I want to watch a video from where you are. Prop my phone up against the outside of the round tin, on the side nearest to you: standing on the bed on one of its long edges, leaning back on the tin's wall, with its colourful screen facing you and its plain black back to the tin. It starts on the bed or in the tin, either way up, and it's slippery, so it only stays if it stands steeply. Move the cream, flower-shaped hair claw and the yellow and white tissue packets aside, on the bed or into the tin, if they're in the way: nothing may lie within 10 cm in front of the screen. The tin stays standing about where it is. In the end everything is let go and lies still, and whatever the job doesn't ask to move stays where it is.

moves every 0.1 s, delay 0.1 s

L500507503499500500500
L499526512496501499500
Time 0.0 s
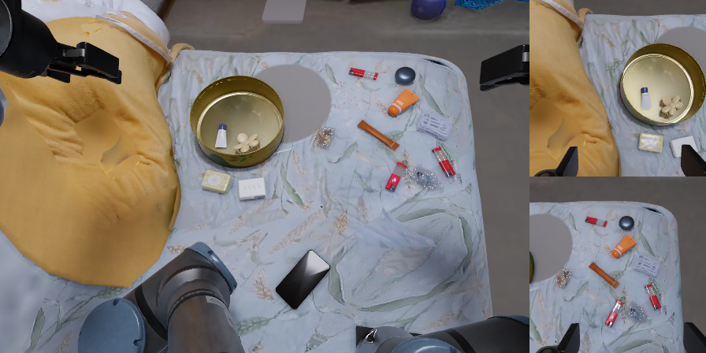C564 R578585322504587549600500491087 L426590339508589545599497487087

L500556523492503499500
L506591534487504499500
L516627538482506499500
L517609530485505500500
L529630524483506501500
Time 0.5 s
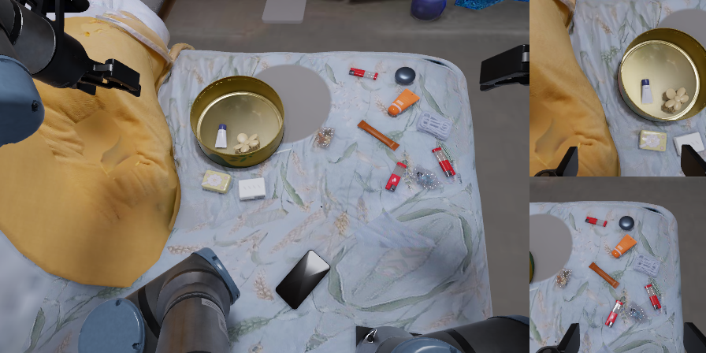C564 R578585322504587549600500491087 L427613348511594534599494484087

L525597514487504501500
L537618505485505503500
L547634492483506505500
L540610490486505504500
L546618476485506506500
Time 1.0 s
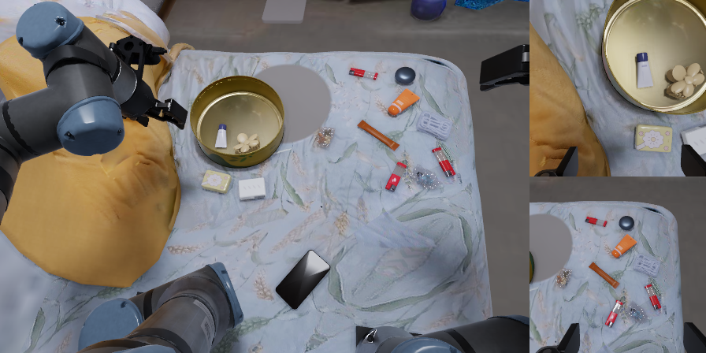C564 R578585322504587549600500491087 L436644351510598519598493480087

L546613466486507507500
L544605460487507507500
L535585462490506506500
L524558471493504505500
L514534482496502503500
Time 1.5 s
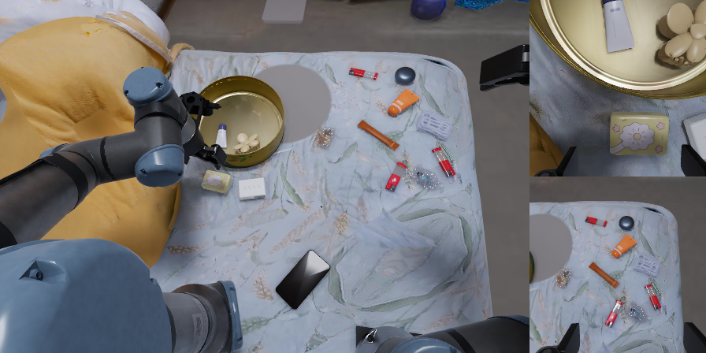C564 R578585322504587549600500491087 L450678341505600504597496474087

L507518490498501502500
L503508495
L501504498
hold
hold
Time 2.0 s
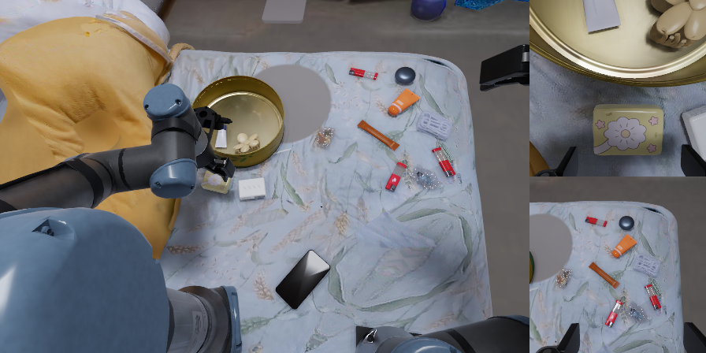C564 R578585322504587549600500491087 L452683338503600502596498473087

hold
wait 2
L501505502499500501500
L502511503499501502500
L502514504499501503500
L502518505
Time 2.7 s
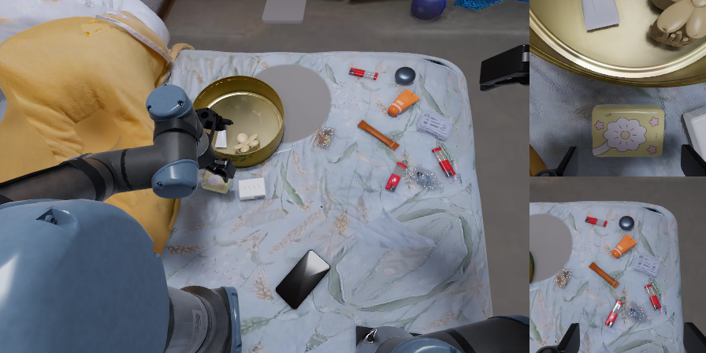C564 R578585322504587549600500491087 L452684339502600502596498473087

L501520504
L501522503
L501523501
L501519500
L500514500
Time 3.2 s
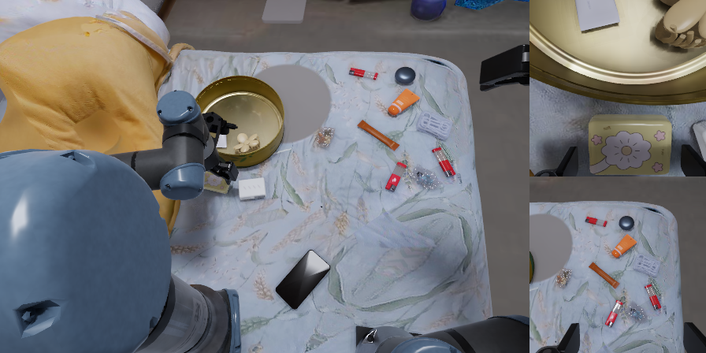C564 R578585322504587549600500491087 L452690340500600501596500473087

L500509500500500500460
L500506500500500500460
L500503500500500500460
hold
L500501500500500500460
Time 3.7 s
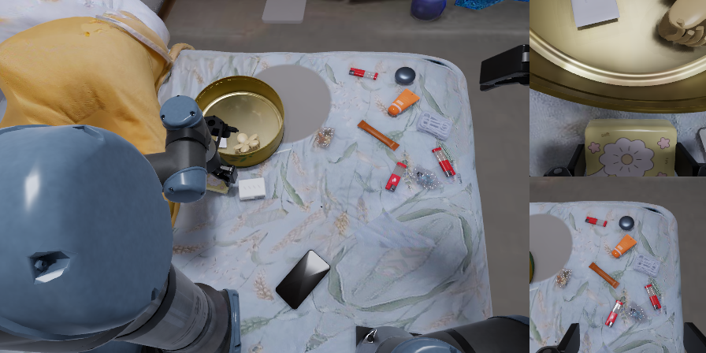C564 R578585322504587549600500491087 L453693340500600501596500473070

L500501499500500500460
L500500499500500500460
L500500499500500500460
L500494499
L500488500
L500482500
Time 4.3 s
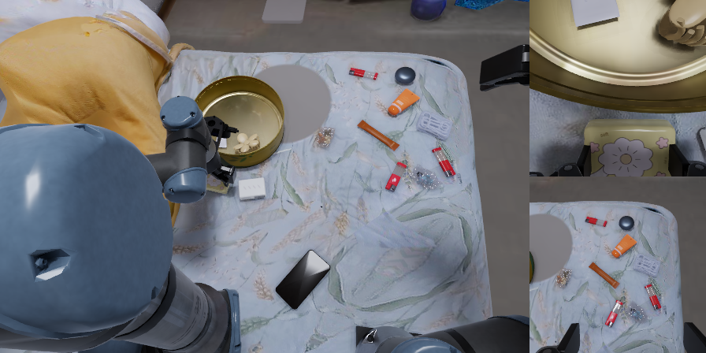C564 R578585322504587549600500491087 L453693339500600501596500473065

L500477502
L500475502
L500474502
L500473502
L500473502
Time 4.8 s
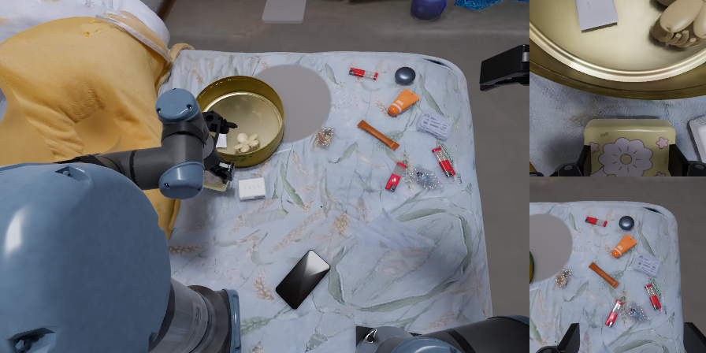C564 R578585322504587549600500491087 L453686339500600501596500473065

L500478502
L500485501
L500490501
L500494501
L500496502
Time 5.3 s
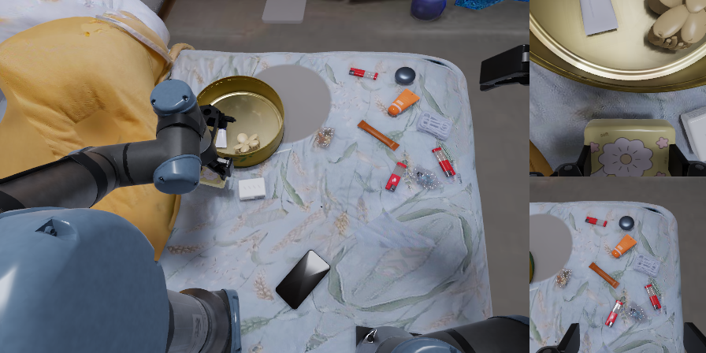C564 R578585322504587549600500491087 L453682339500600501596500473065

L500497502
L500498502
hold
hold
hold
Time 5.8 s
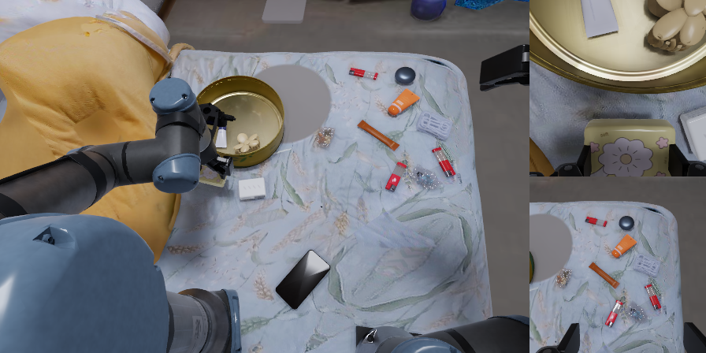C564 R578585322504587549600500491087 L453681340500600501596500472065

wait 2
L507501498500503500490
L526501494500509499490
L553502486499518498490
L583502474499527497490
L607503459499536496490
L623503442499542496490
L598503449499534497490
